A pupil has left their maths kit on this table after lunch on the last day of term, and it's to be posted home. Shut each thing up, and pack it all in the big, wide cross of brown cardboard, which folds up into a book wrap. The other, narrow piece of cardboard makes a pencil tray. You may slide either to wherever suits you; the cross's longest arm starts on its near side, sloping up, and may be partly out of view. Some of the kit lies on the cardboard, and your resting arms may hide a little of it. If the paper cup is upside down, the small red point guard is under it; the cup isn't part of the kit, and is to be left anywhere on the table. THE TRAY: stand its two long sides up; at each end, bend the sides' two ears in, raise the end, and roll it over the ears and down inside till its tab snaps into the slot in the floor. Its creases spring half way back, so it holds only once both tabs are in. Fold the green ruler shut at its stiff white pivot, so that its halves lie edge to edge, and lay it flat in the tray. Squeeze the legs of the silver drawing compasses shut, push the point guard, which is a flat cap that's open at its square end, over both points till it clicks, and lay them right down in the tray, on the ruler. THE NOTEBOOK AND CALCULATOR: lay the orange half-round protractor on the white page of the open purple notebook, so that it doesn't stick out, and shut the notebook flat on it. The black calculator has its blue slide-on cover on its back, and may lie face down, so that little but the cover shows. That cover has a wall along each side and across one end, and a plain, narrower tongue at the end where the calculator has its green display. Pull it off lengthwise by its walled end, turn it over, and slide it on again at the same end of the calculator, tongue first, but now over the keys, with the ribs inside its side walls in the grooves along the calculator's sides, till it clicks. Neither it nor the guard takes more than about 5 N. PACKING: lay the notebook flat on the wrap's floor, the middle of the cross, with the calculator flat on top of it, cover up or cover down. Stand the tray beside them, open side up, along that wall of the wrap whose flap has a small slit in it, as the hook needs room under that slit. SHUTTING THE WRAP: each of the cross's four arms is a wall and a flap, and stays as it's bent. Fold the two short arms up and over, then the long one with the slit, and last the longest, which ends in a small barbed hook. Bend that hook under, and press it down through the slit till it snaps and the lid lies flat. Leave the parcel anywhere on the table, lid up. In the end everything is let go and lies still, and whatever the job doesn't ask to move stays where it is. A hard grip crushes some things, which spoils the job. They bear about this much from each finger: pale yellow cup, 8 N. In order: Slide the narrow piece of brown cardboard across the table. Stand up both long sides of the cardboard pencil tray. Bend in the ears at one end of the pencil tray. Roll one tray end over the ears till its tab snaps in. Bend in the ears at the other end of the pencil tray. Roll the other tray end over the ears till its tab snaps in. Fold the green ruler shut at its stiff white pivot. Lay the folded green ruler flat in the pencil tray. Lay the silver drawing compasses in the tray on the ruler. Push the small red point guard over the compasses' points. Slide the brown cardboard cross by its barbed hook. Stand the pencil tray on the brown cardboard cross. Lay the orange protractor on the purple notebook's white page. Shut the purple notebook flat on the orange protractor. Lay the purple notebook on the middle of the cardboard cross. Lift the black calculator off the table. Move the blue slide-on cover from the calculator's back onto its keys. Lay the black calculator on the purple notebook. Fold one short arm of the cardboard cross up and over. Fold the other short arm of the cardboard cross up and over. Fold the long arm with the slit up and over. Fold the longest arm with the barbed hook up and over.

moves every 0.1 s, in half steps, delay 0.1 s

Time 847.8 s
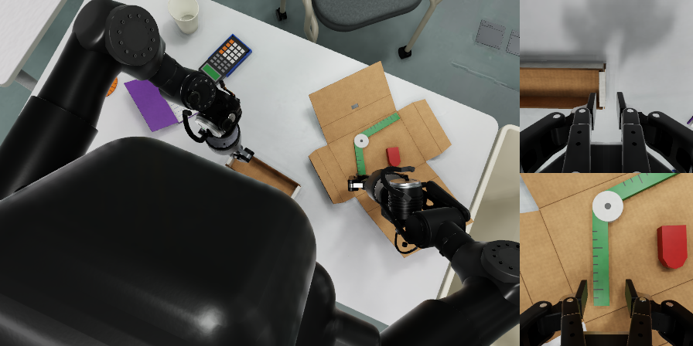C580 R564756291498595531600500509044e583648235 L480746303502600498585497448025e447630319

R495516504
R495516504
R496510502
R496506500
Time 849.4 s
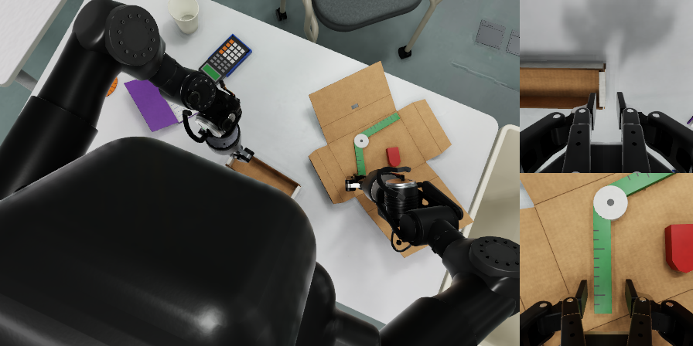C580 R564759292497595531600500509044e581651237 L480746303502600498585497448025e447630319

hold
R500498500
hold
hold
R503498501
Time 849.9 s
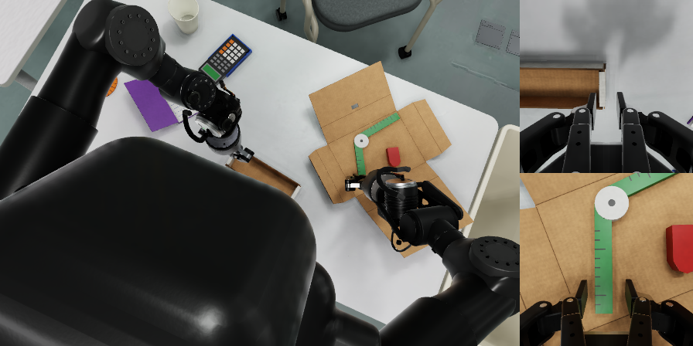C580 R564759292497595531600500509044e581651237 L480746303502600498585497448025e447630319

R503496503
R503496503
R505498502
R503500501500500500479
R503500501500500500479
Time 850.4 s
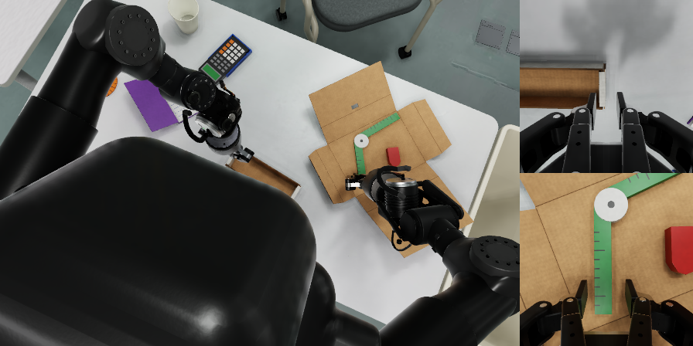C580 R564759292497595531600500509036e581651237 L480746303502600498585497448025e447630319

R502498499500500500487
hold
hold
hold
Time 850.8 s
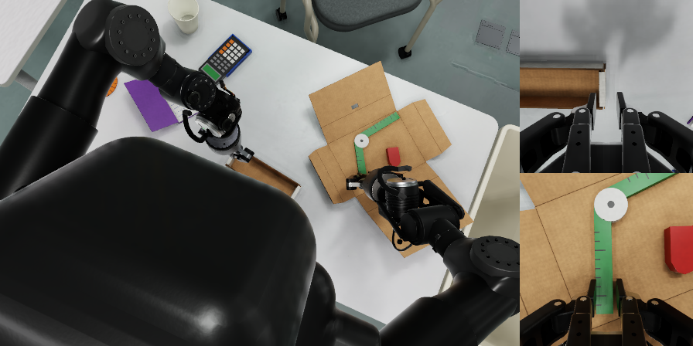C580 R564759292497595531600500509024e581651237 L480746303502600498585497448025e447630319

hold
R503500501500500500482
R500500500500500500482
R500500500500500500489
R500500500500500500489
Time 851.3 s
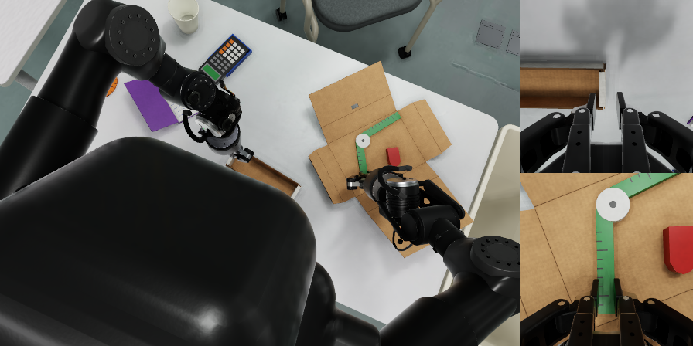C580 R564759292497595531600500509018e581650237 L480746303502600498585497448025e447630319

R500500500500500500489
hold
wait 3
R494460500 L500498511495466493511
R487420501 L498496522489434489511
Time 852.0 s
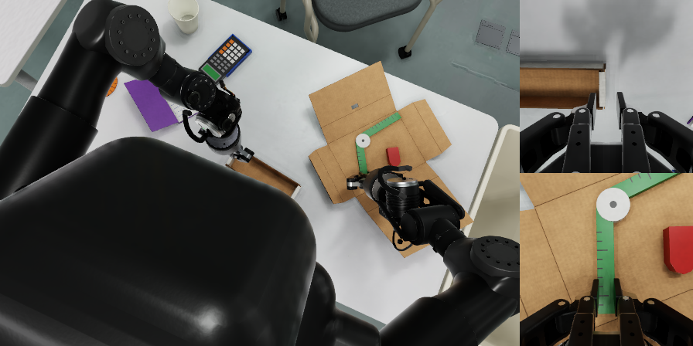C580 R564758292497595530600500509018e581649237 L480746303503600497587496451027e446631320

R455424512499470498490 L492496532486422488517
R424450514495440498490 L493498531484420487511
R396466515496428500490 L491498530480422489517
R387470519498426501490 L490498532479422491512e439508510
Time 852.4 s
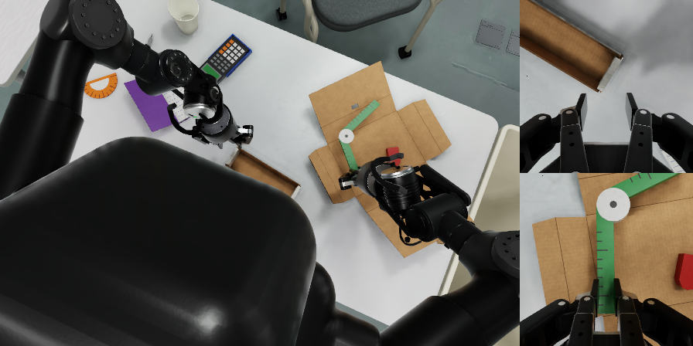C580 R553745293491596526593499536018e583641240 L480744308516598491599485504047e433633324

R382472514499426503490e453464576 L490498534479422491517e444508506
R383470516501426502490e445462577 L493496535477426492512
R384470518503424503490 L492496534473424492517
R384472518505426507490 L490498534472424494512
